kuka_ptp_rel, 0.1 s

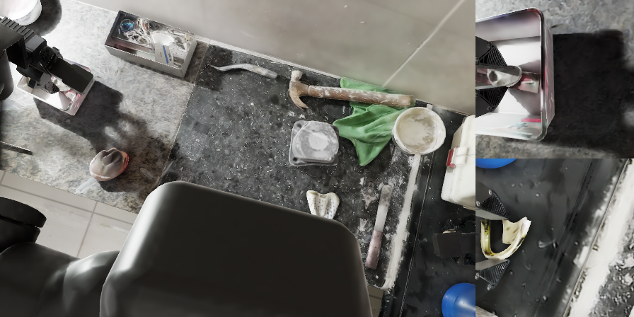R joints 89 -120 -22 -81 -6 -5 18, 279 -483 -15, 0 0 -100, 92 39 0, 52. L joints -1 52 -6 -76 -51 -12 -69, 339 555 30, 3 19 -98, -99 16 0, 22. Camera 107 1 977, 20 7 -98, 32 -95 0

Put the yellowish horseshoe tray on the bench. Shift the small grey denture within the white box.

R: PTP_REL {A1 -2.38, A2 1.49, A3 0.75, A4 -2.12, A5 1.07, A6 0.57, A7 1.19}
R: GRIP(11.6)
L: PTP_REL {A1 1.47, A2 0.32, A3 1.12, A4 -1.73, A5 0.36, A6 0.62, A7 0.11}
L: GRIP(0.0)
